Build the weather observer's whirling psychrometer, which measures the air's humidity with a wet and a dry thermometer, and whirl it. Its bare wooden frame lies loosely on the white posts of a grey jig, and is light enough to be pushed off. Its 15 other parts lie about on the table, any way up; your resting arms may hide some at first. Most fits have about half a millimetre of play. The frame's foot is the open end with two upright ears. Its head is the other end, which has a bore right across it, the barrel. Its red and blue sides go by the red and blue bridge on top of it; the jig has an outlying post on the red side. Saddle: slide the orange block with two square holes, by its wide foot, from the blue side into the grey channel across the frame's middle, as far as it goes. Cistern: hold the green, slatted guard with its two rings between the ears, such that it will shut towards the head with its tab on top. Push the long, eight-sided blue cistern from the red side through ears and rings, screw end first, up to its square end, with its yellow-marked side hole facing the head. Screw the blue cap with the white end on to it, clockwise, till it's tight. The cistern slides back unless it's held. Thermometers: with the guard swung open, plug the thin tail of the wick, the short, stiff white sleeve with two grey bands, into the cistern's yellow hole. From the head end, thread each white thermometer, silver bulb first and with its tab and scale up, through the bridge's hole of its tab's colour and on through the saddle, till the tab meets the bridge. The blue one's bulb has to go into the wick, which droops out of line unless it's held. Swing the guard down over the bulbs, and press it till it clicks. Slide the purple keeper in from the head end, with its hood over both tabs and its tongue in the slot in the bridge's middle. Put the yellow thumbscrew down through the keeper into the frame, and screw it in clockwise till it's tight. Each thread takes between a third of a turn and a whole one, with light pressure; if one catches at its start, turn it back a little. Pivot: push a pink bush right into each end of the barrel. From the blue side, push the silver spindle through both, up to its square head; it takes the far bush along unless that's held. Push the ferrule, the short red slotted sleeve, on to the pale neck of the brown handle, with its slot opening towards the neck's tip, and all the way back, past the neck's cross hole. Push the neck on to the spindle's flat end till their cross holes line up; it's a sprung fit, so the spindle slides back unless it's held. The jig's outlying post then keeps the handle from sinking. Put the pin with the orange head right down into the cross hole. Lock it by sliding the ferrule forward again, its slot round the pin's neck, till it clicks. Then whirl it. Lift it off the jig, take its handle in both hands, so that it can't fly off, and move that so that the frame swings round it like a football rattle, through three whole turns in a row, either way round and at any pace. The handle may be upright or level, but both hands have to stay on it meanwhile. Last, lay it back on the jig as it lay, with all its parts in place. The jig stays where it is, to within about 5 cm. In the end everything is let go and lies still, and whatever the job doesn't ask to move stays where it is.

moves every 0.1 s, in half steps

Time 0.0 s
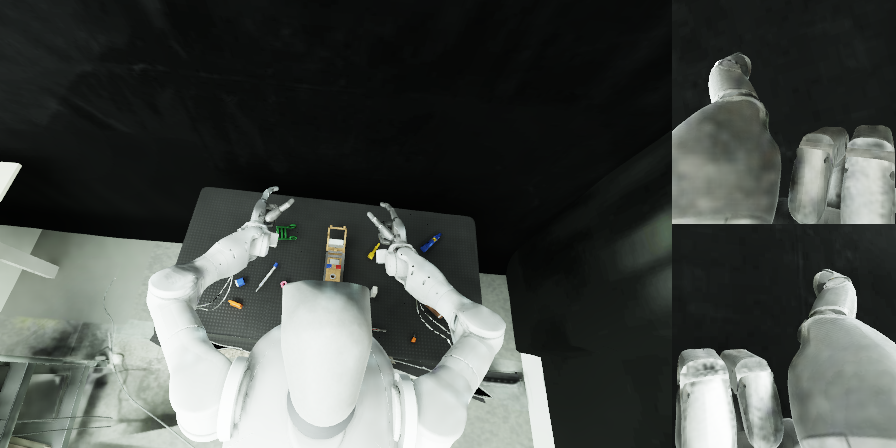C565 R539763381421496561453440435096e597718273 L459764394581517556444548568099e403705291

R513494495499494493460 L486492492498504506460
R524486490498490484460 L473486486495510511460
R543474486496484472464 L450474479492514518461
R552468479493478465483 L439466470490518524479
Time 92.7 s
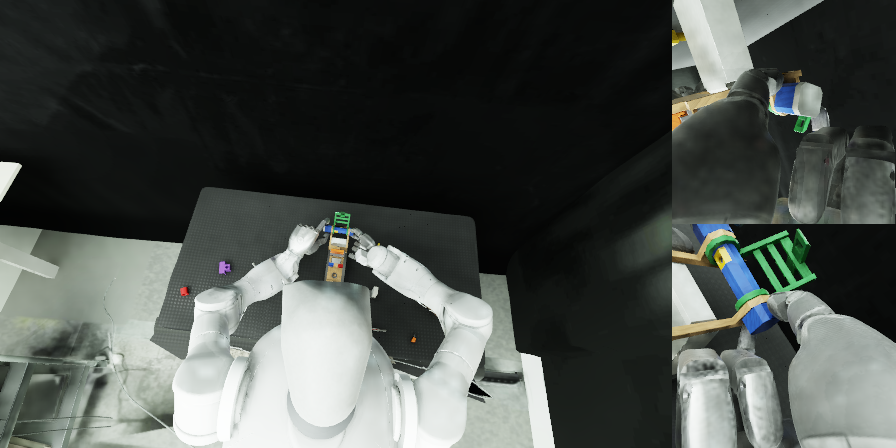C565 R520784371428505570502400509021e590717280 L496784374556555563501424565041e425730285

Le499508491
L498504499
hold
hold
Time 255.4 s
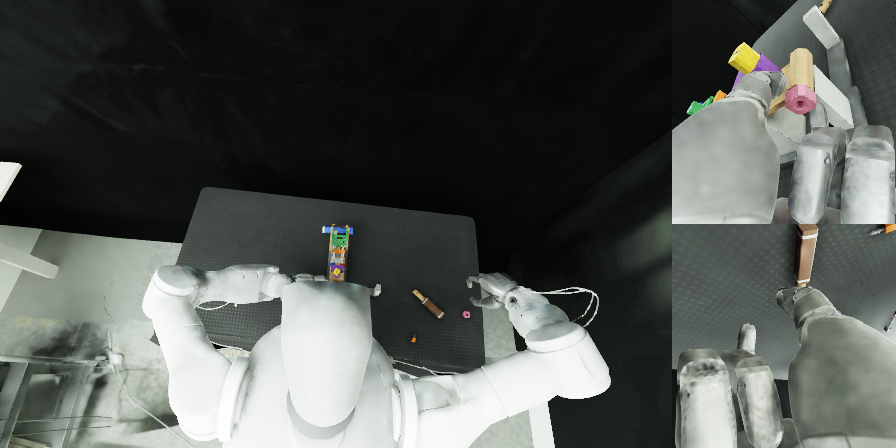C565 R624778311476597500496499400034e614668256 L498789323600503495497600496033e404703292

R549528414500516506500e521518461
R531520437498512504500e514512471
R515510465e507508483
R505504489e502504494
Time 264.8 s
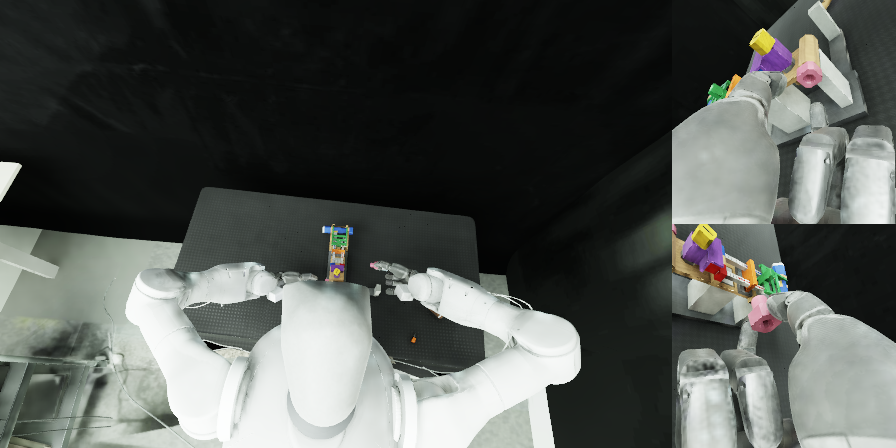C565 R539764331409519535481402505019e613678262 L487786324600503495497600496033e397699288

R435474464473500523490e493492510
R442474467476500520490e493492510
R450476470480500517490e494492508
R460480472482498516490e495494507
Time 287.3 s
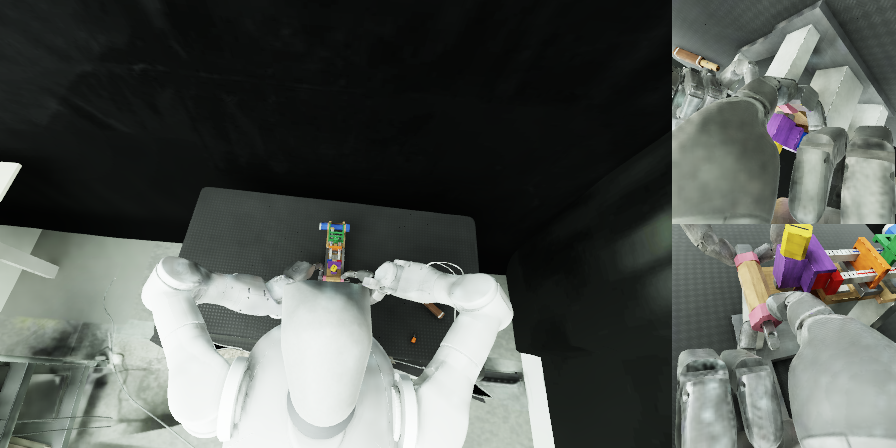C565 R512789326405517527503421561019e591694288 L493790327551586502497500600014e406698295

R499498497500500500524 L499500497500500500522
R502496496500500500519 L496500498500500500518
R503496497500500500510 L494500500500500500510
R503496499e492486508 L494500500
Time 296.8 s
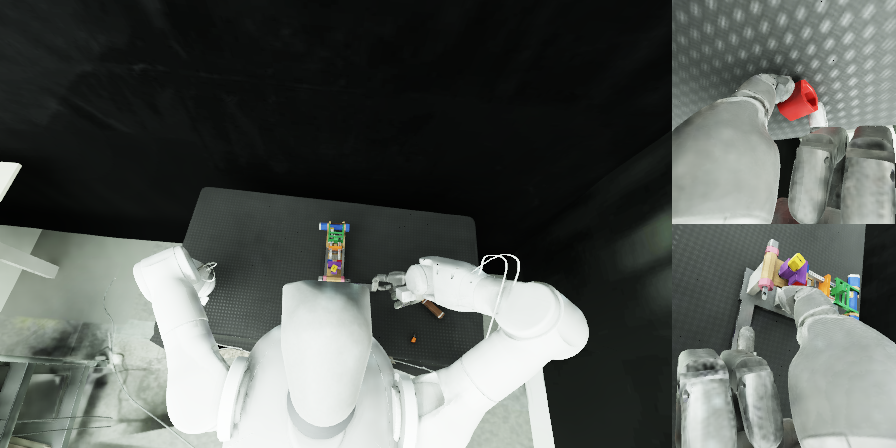C565 R541757313414551503450416522038e592646270 L365810317500600501406500465021e408687299

R583486498532466459500
R584498496532466459500e460450481
R584508496532466459500e457462493
R583522494532466459500
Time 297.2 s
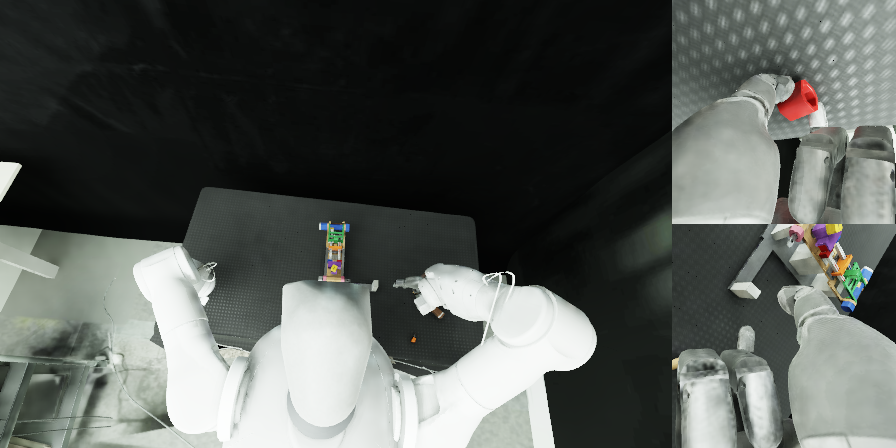C565 R559758312434575499426434487038e586637267 L365810317500600501406500465021e408687299

R580530495532466461500
R578542494529468462500
R577552493529468462500
R575564493528468464500e492552560
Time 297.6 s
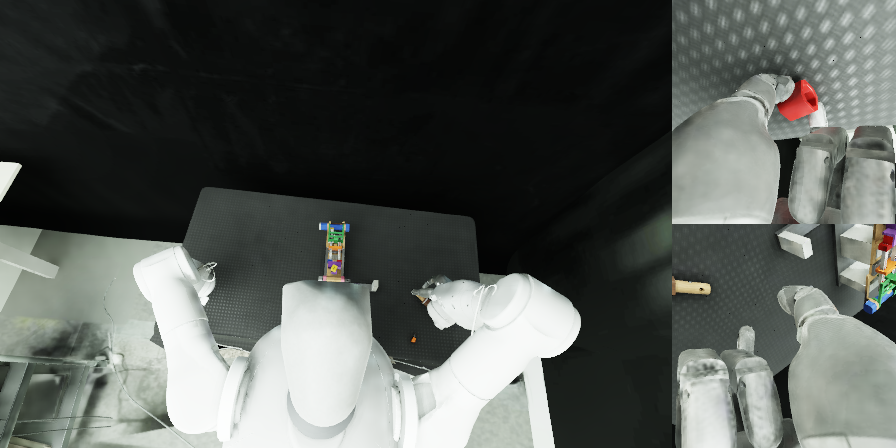C565 R577767312458590505418464455038e584642273 L365810317500600501406500465021e408687299

R571572491526470465500e501572565
R567584491523472466500
R562594492523474471500
R545590491516482478500
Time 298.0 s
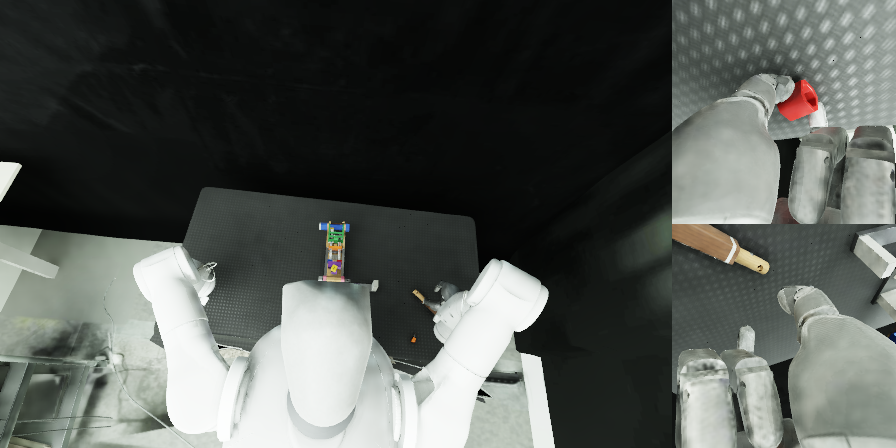C565 R591785311477596515424492435038e585660286 L365810317500600501406500465021e408687299

R531580489508488486500
R511542494508492491500e407574567
R500520500507492494500e438544539
R496508498503496497500
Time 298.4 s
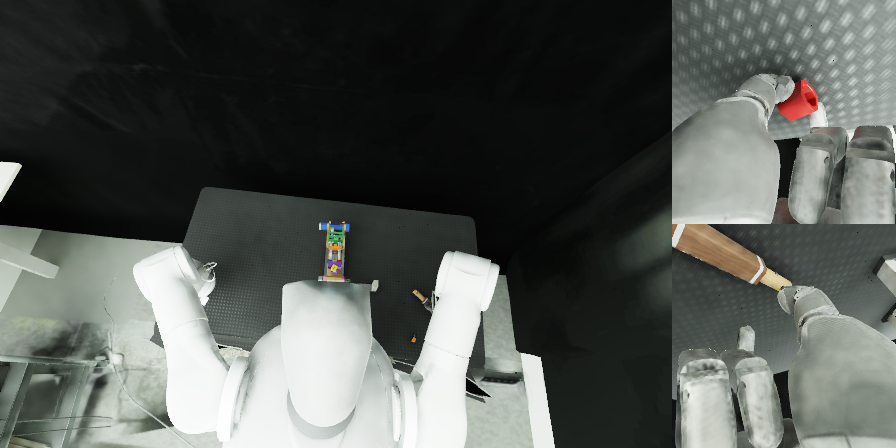C565 R593793310481597516426497432038e574673295 L365810317500600501406500465021e408687299

hold
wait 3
R501500498500500500500e503500499
R502502496e508498497
R500502494497502503500e516496494
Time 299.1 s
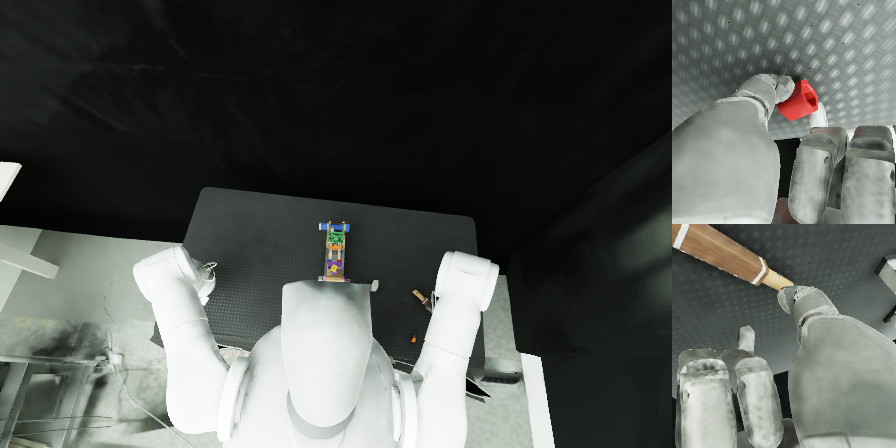C565 R594793310481597516426497433038e574673295 L365810317500600501406500465021e408687299

R500504489496502505500e524492489
R503504488495504507500e530492485
R503504484493504506500e536490482
R501504483493504506500e540490478
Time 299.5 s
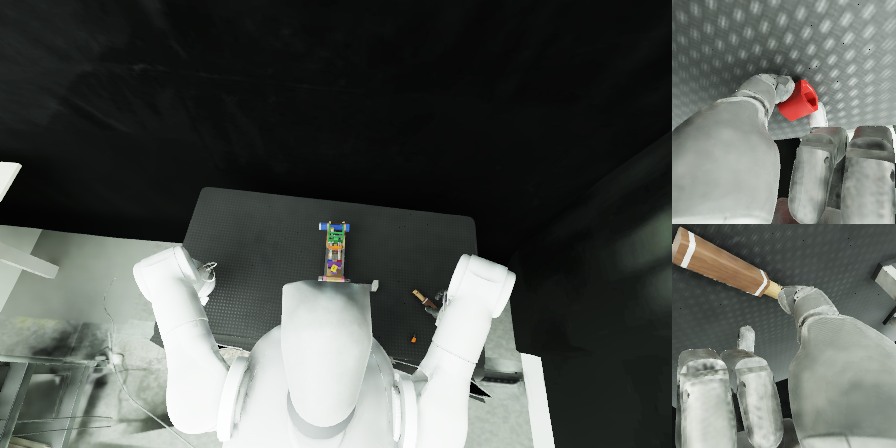C565 R594794307477597512425491434038e582671291 L365810317500600501406500465021e408687299

R501504483494504508500e543490475
R501504483494504508500e547490470
R499504482493502506500e549490466
R498504484493502506500e549492462
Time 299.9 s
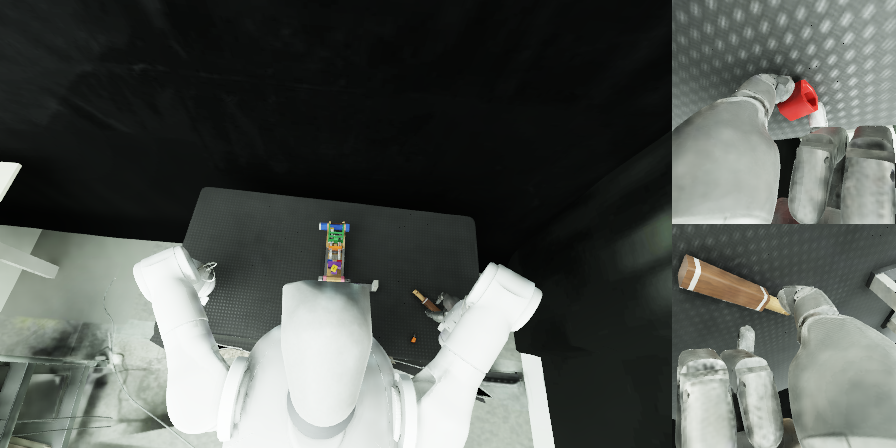C565 R593795303472596508425484436038e591669285 L365810317500600501406500465021e408687299

R499502487496502505500e550494458
R498500488498500504500e549496456
R499500491e548498453
R500500496499498502500e547500450
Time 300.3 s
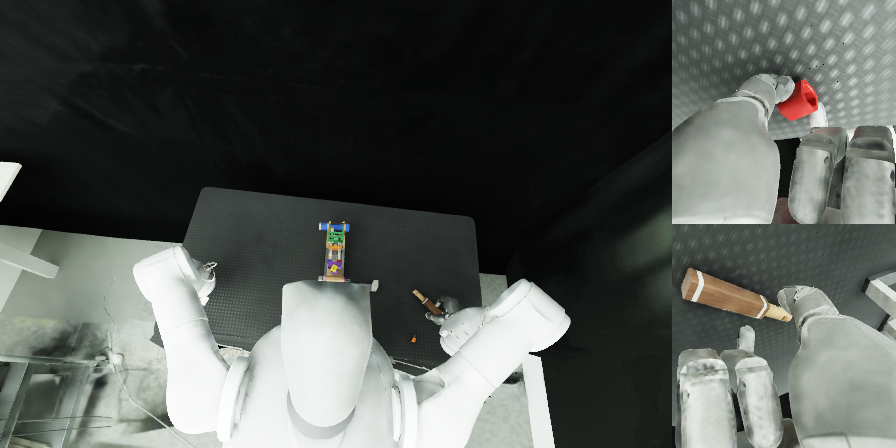C565 R593795301470595506426481436038e602669276 L365810317500600501406500465021e408687299

R501498498502498501500e543502451
R504494502503498497500e541506450
R504494506504498495500e536508450
R506494511507498494500e533510453
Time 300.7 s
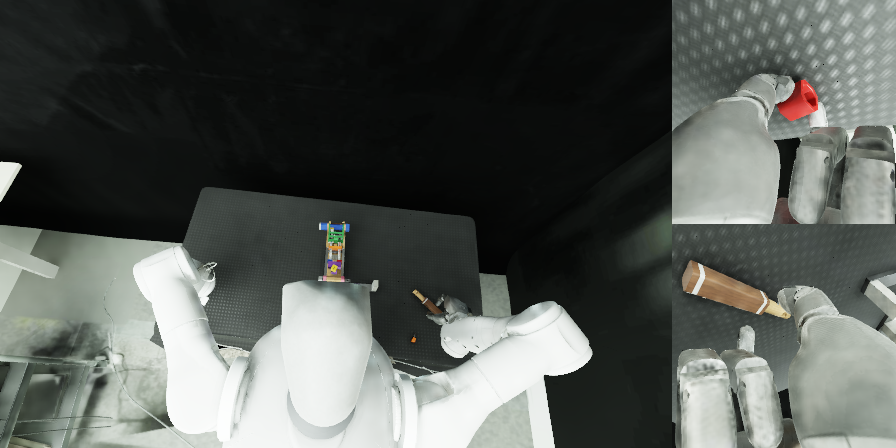C565 R594794302473596508427485433038e610670265 L365810317500600501406500465021e408687299

R508492512509500495500e530512454
R508490512509500495500e525512456
R508490512508500492500e521512461
R508490512508500492500e518512467
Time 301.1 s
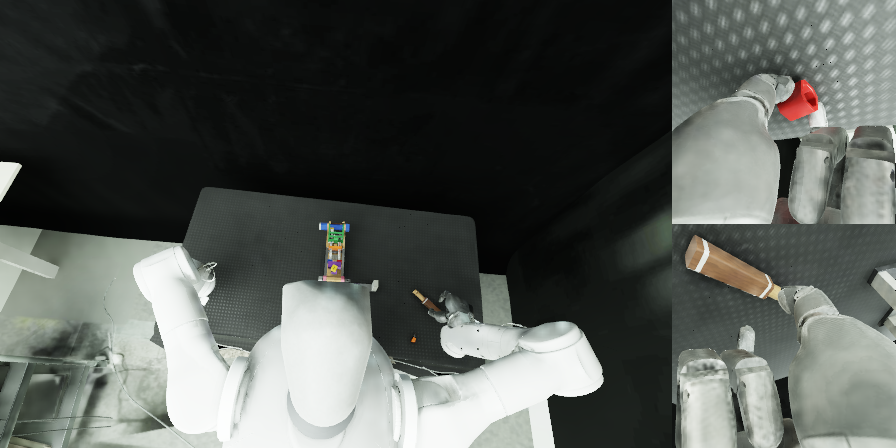C565 R595792304477596513427492432038e614672257 L365810317500600501406500465021e408687299

R508492512507500494500e514512471
R506494511506500496500e512510477
R505494509506500496500e508508482
R503496503e505504489
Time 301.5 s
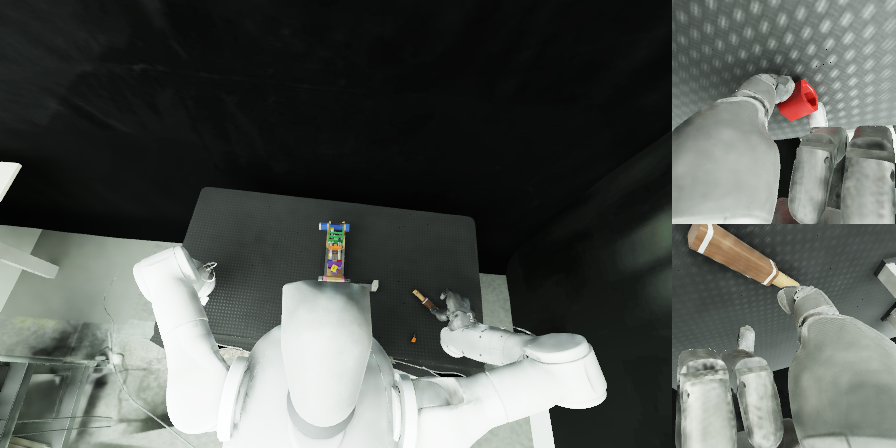C565 R597791306481597518427498432038e617674252 L365810317500600501406500465021e408687299

Re502502496
hold
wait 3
R500522500
R500542500500502500500
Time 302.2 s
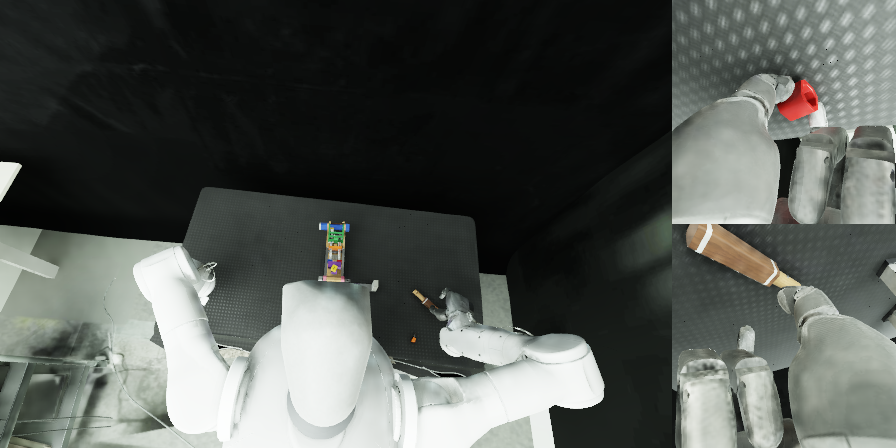C565 R597793307481596519427499432038e617677253 L365810317500600501406500465021e408687299

R500556496
R499560497
R497552497
R496542498
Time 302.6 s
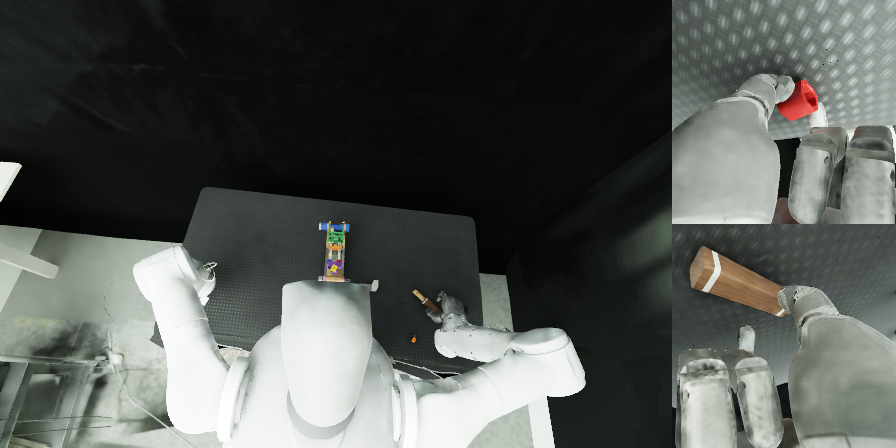C565 R597804307481596519426499433038e616686257 L365810317500600501406500465021e408687299

R496532500
R496524500e500524500
R497516501e502518494
R502514496
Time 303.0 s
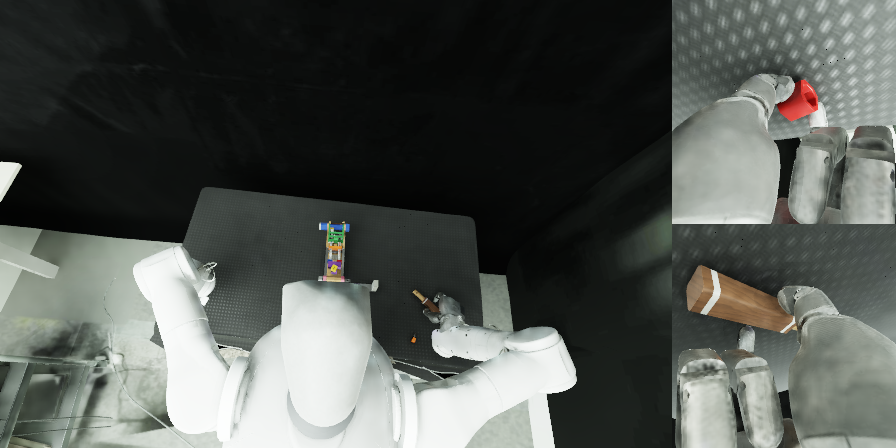C565 R596809307481596518426499432038e616691258 L365810317500600501406500465021e408687299

R500512500
R497510501
R497506501
hold
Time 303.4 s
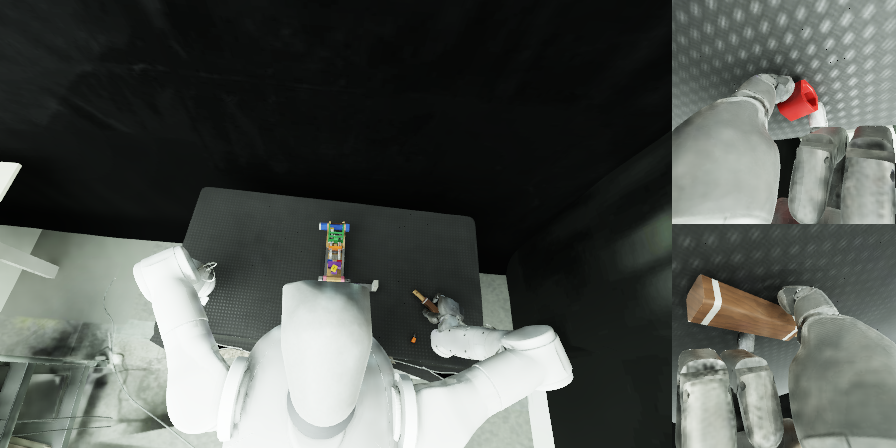C565 R596810307481597518426498432038e615692259 L365810317500600501406500465021e408687299

hold
hold
R499500502500500500490
R498500504500500500490
R498500504500500500493
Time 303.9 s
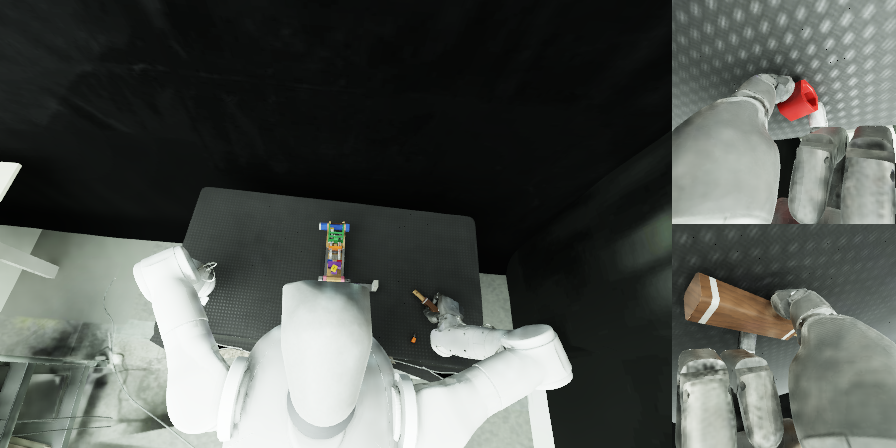C565 R596810308481596518426499432026e615692259 L365810317500600501406500465021e408687299

R500502504
R501502503498500499476
R500500500498500499477e504502491
R499500497500500500482e505504489
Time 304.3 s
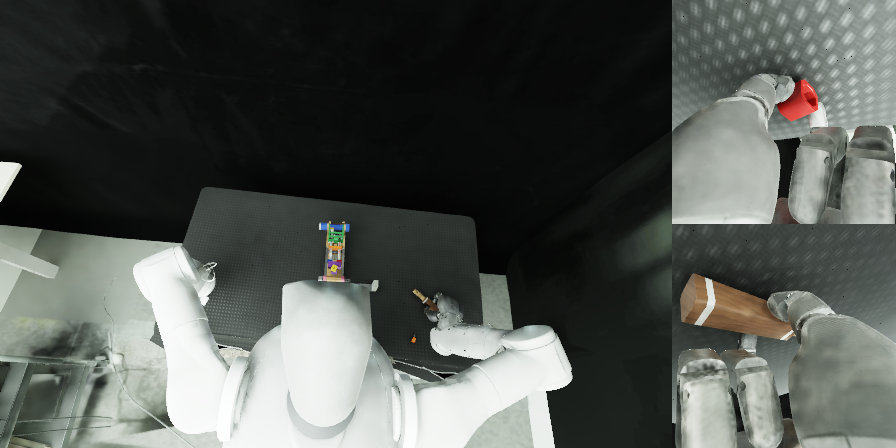C565 R596810308482597518426499432021e615693259 L365810317500600501406500465021e408687299

R502502496500500500482
R500500500500500500482
hold
hold
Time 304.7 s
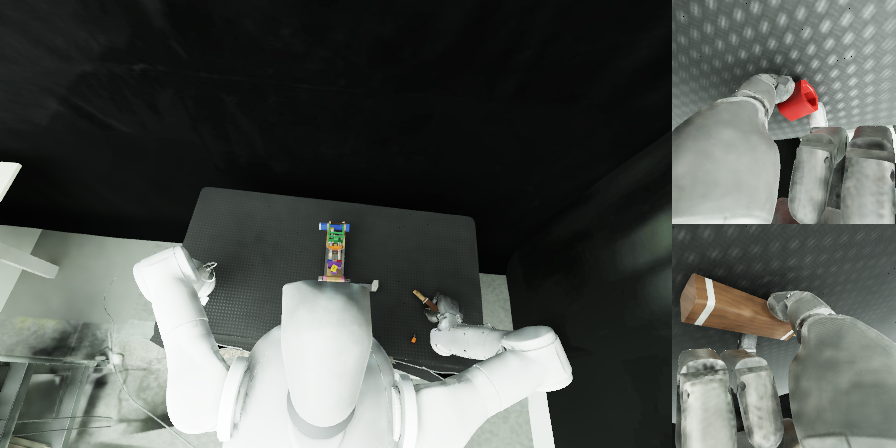C565 R596811308481597518426498433021e615692258 L365810317500600501406500465021e408686299

hold
hold
R500478500 L500476500
R500454500 L500452500
R474438511497498512490 L525442508509504489490
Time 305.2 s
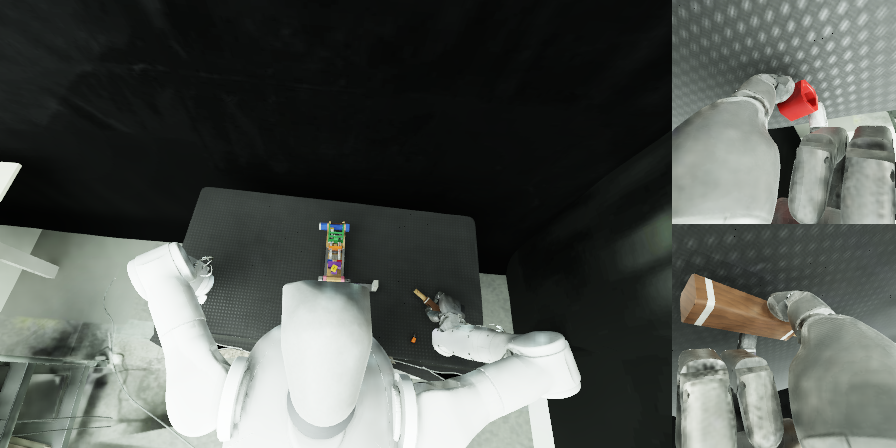C565 R594805308480596517427496432021e617689255 L366804317502600501406503466021e407680298

R447434519493494521490 L550440515517508475490
R426434527489490530490 L569440521524512464490
R411438530489488537490 L582444522528514460490e457426452
R407438530489488537490 L586448523529514458490
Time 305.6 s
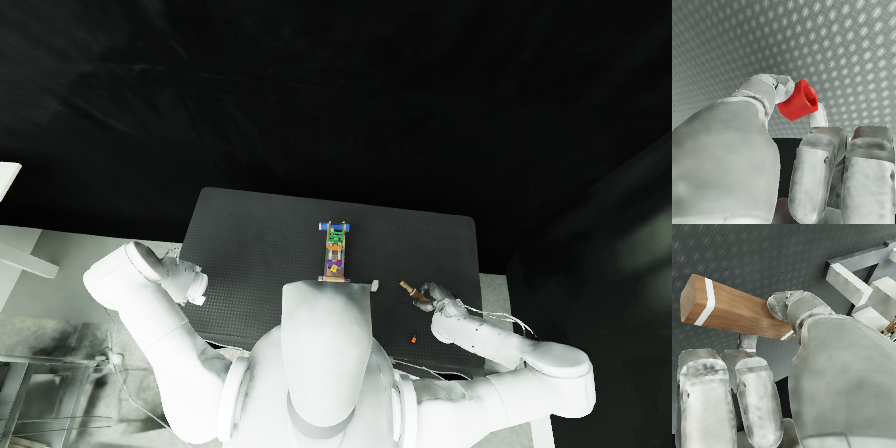C565 R578791313457590506436474428021e619683249 L382792321529594517408533478021e398664290

R408440528487490536490e494480515 L585448525529514458490
R408440528486488538490e492482525 L584448522527514457490
R406442528486486538490 L584448522528514455490
R406442528487488536490 L586448523529514456490
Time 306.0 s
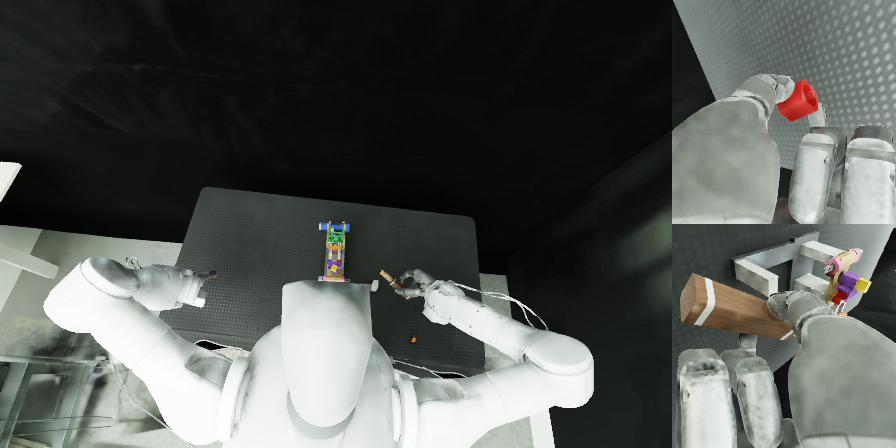C565 R557778319434574493453451427021e617680253 L400781326560574530423563498021e390657279

R405442525487488536490 L586450523529514458490
R405444525486488538490 L584450522527514457490
R407444526486488538490 L585450521527514457490e465522455
R405444525487488536490 L585450521529514458490e466532457
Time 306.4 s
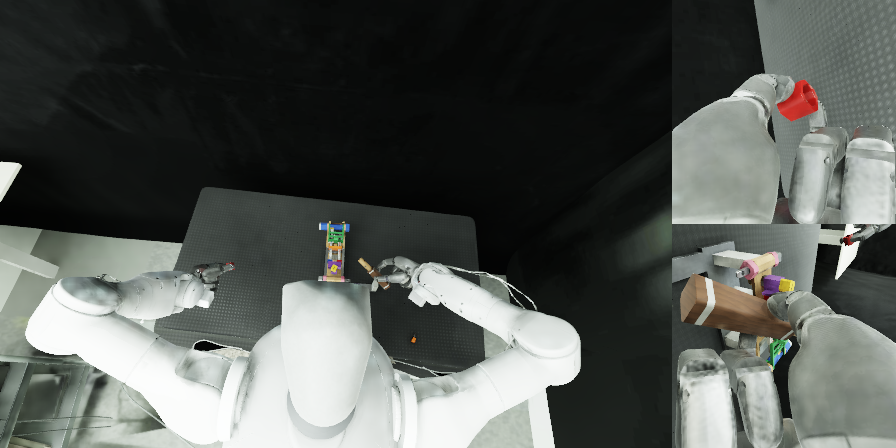C565 R537766324417552480475433430021e613679263 L419770331583544534447583520021e384659271

R405444525487488536490 L585448521529512458490
R405444525486486538490 L585450521527514457490
R404446527486486538490 L585452521527514457490
R405446525487488536490 L582454517526514459490
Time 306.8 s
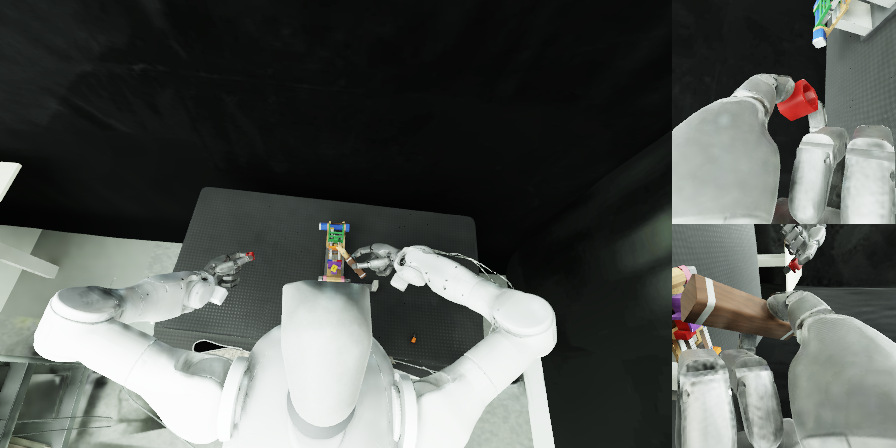C565 R517753330409525468502423436021e605681274 L437758336595508531479588543021e381668270

R406446523487488536490 L582454517526514459490e506548526
R433462515489490526490 L585456519526516459490e515552537
R457478508494494515490 L583458515526516459490
R481490505497498507490 L586456517526516459490
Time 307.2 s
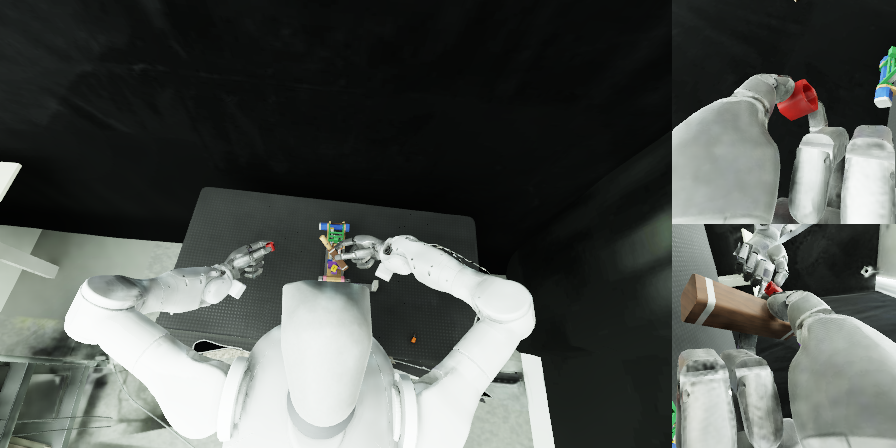C565 R505746333408507462518421442021e599684282 L456747341595472517512578562021e385679277

R495498502 L587454520527516457490
L581458519525514456490
L584458518525514456490e528628490
L588456518527514457490e549632497
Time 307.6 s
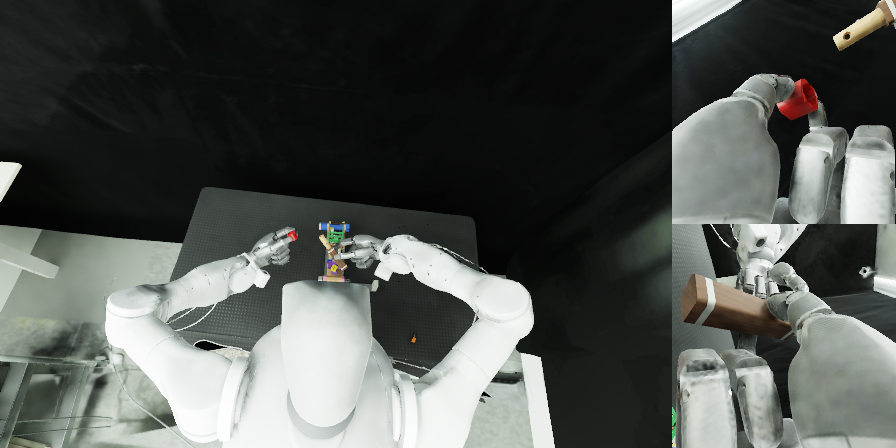C565 R505746334408507461519421442021e598684282 L474736346582443498540555573021e389702277

L587456520527514457490
L577466513520514463490
L569472507518510468490
L545494497510506482490e555564488
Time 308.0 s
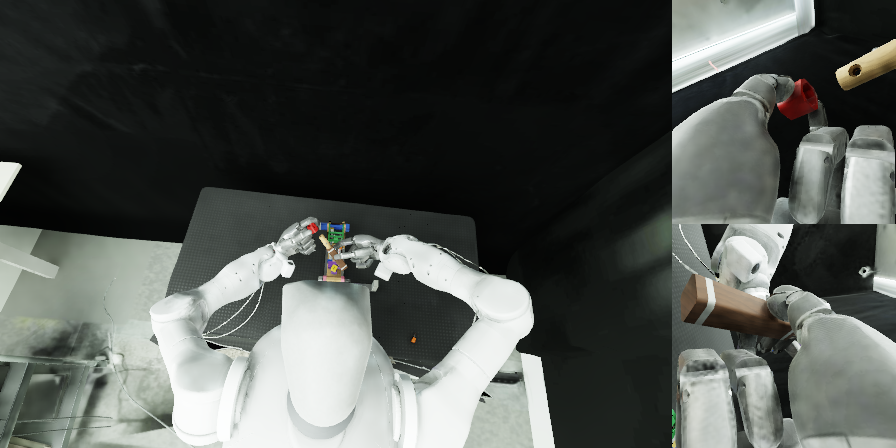C565 R505746334408507461519421442021e598684282 L488729348565426481558532575021e403722278

L525514487
L510512491
L503504497
hold
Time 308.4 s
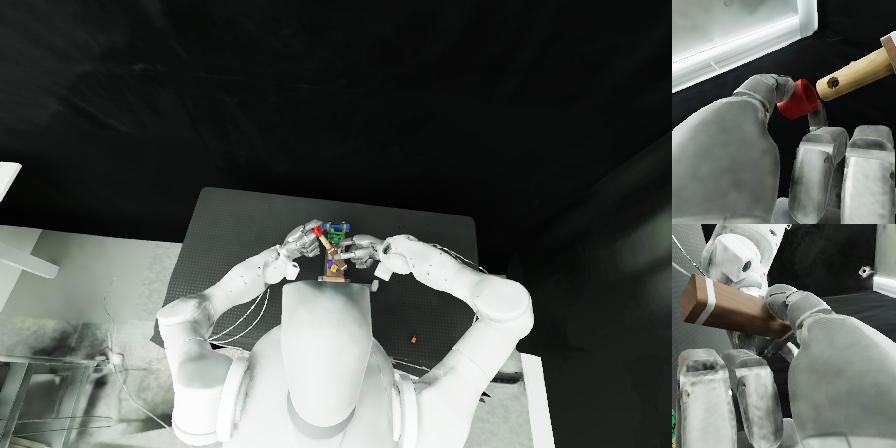C565 R505746334408506461519421442021e598684282 L491731347564425481559531575021e406726277

hold
L504502502499496502490
L506506500497494503490
L504504500
Le505512489
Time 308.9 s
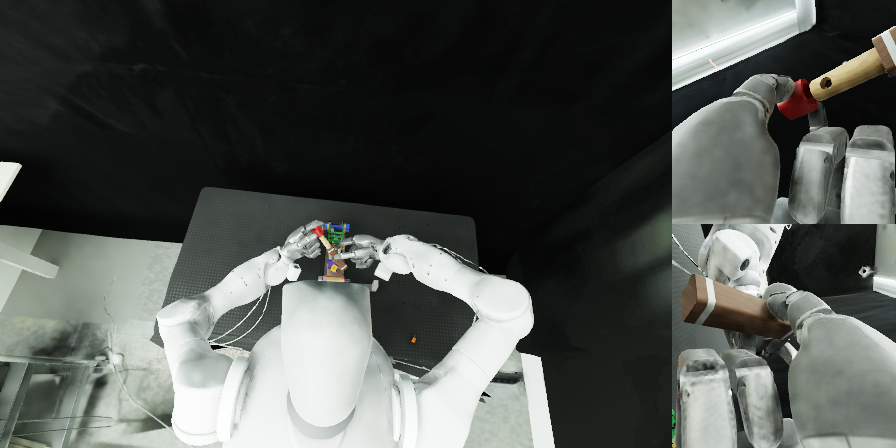C565 R505746334408506461519421442021e598684282 L491731347565426484556533576021e406726276

Le505512489
hold
hold
hold
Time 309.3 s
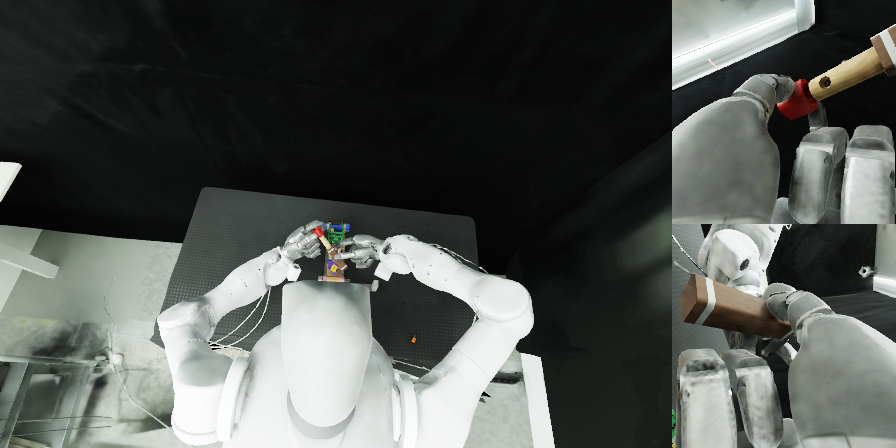C565 R505746334408506461519421442021e598684282 L492732347565426484556533576021e406727275

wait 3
L501502498
L504504495
L503502497
Le507512490
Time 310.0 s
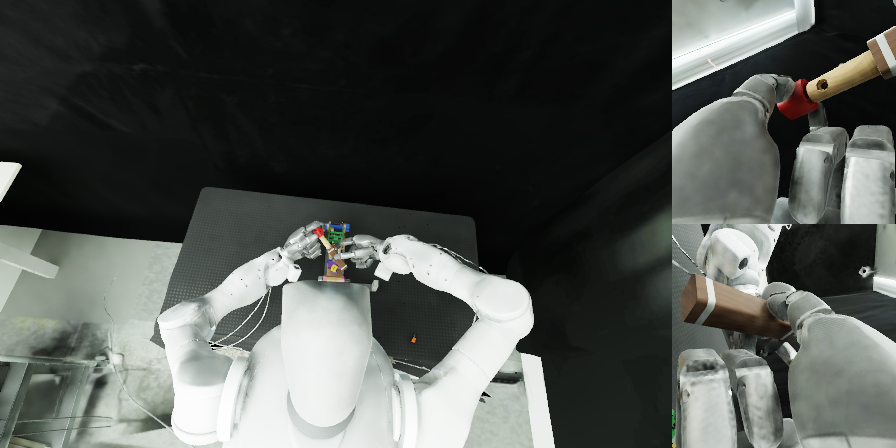C565 R505746334408506461519421442021e598684282 L492732347565426484556533576021e407728275

Le507512490
hold
hold
hold
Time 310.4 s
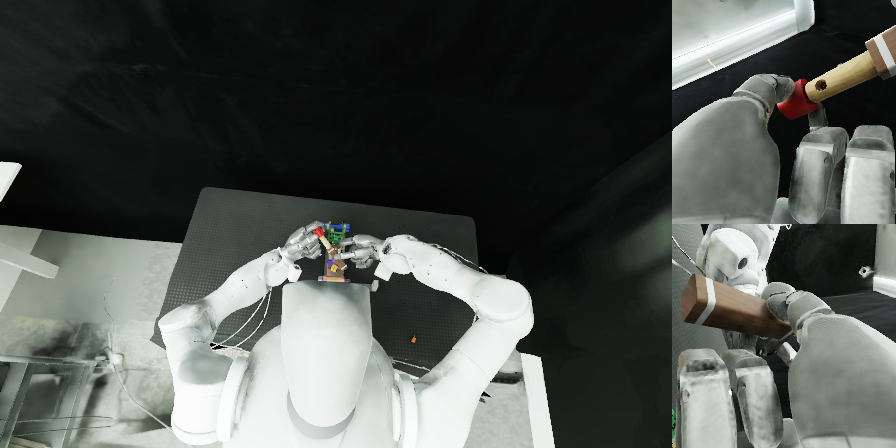C565 R505746334408506461519421442021e598684282 L492732346565426484556533576021e407729273

hold
hold
L502502496
L504504495
L504506495
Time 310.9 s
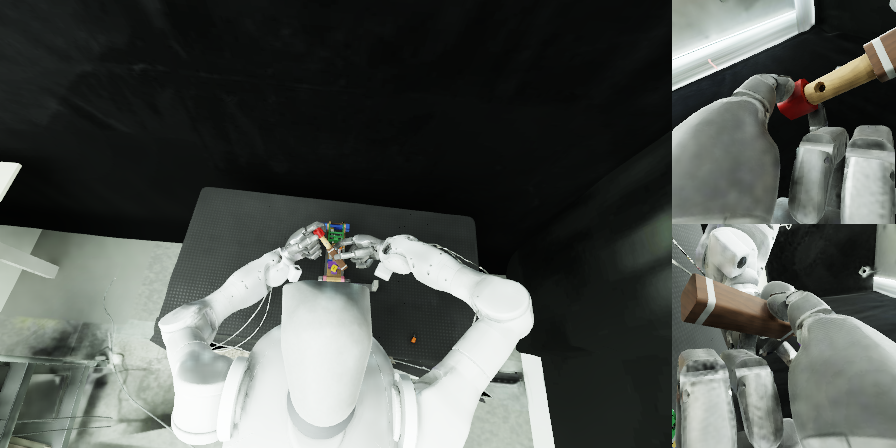C565 R505746334408506461519421442021e598684282 L492732346565426484556533576021e407730273

L506506496e516526477
L504504495e515526476
L504506495
L503502499
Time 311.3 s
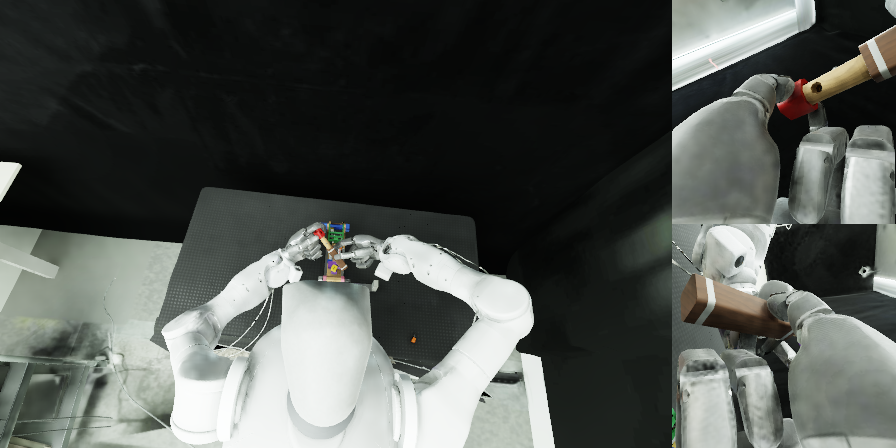C565 R505746334408506461519421442021e598684282 L493733346565426484556533576021e409733270

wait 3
L504504495
L508508492
L508508492
L508508492e519526475
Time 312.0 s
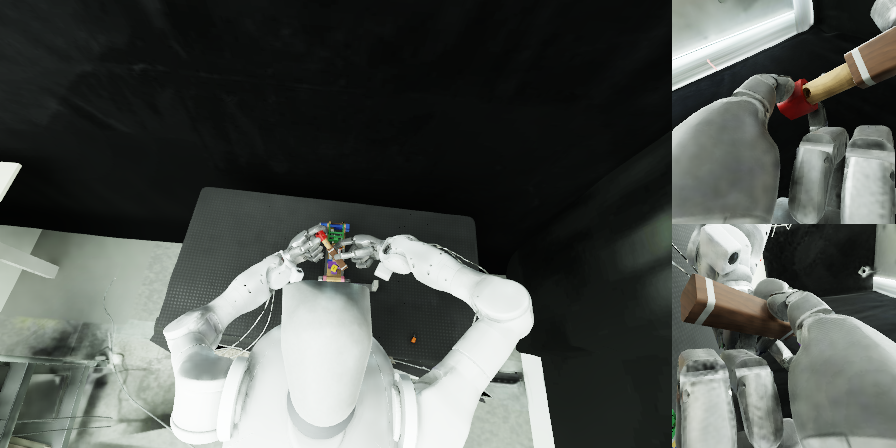C565 R505746334408506461519421442021e598684282 L494734344565426484556533576021e410734269

L509508493e524530469
L511512489
L508510492
L508508492
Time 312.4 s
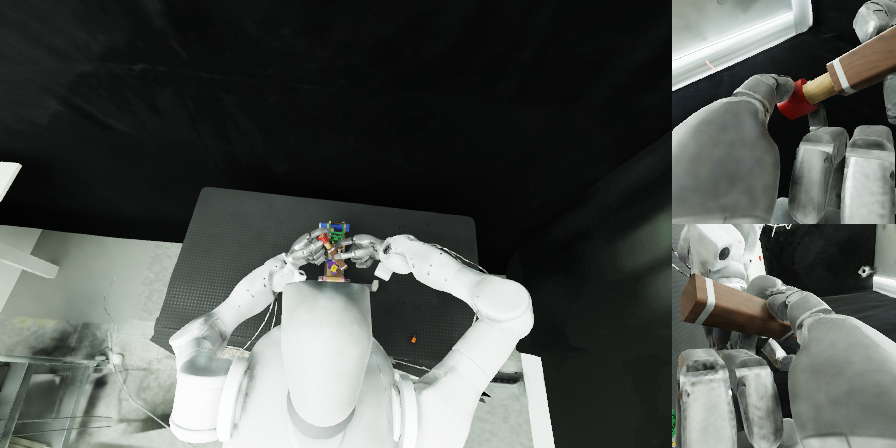C565 R505746334408506461519421442021e598684282 L496736343565426484556533576021e413738265

L504504495e513514484
Le513512484
hold
hold
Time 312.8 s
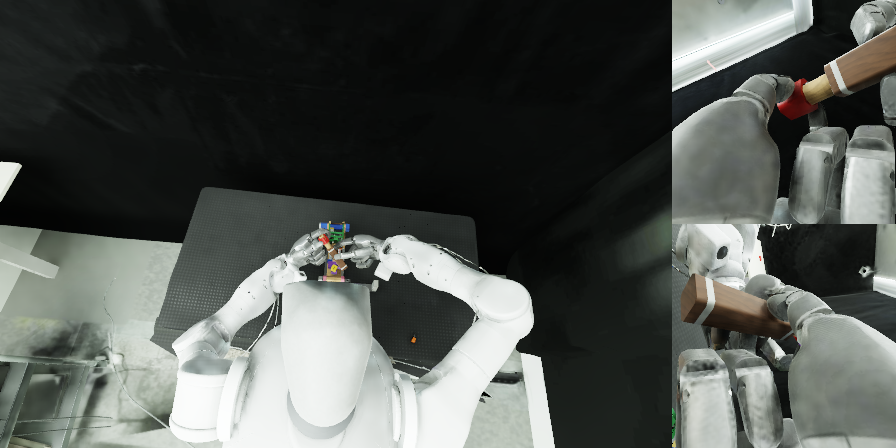C565 R505746334408506461519421442021e598684282 L496737342565426484556533576021e415739263

hold
L505504498
L507508494
L508508492
L507508494e517516479
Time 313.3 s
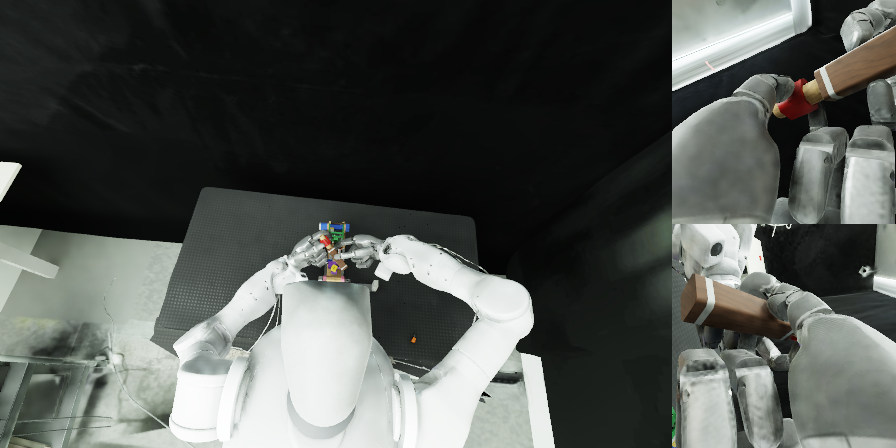C565 R505746334408506462519421442021e598684282 L497738341565426484556533576021e416740263

L507508494e524520475
L508510491
L508508492
L507506494
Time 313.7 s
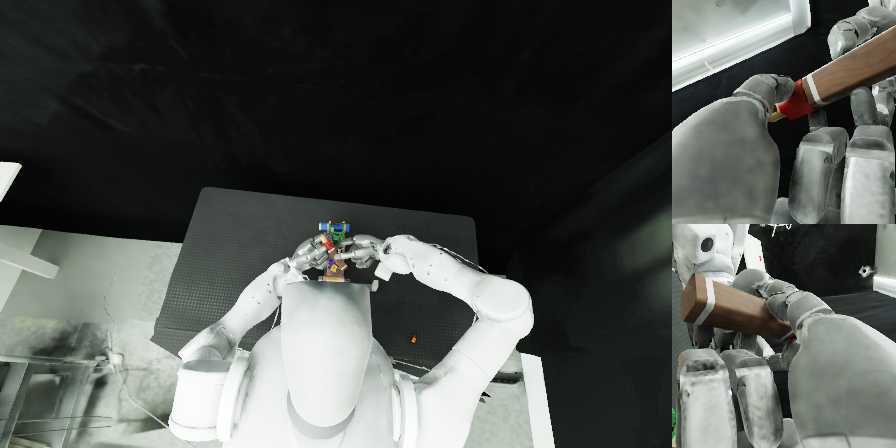C565 R505746334408506462519421442021e598684282 L499740340565426484556533576021e419742260

L503504497e512508488
Le509508489
hold
hold
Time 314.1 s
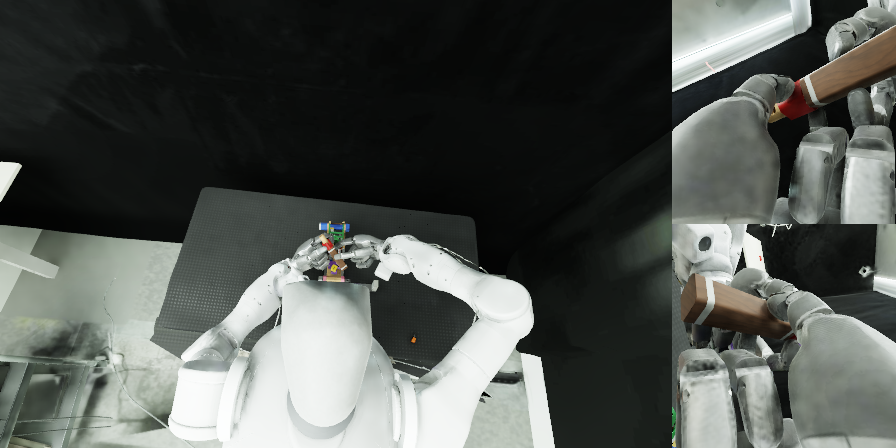C565 R505746334408507461519421442021e598684282 L499740340565426484556533576021e420743259

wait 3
L500500500500500500514
L500500500500500500506
L499502497500500500518
L496502498500498500512e515510485
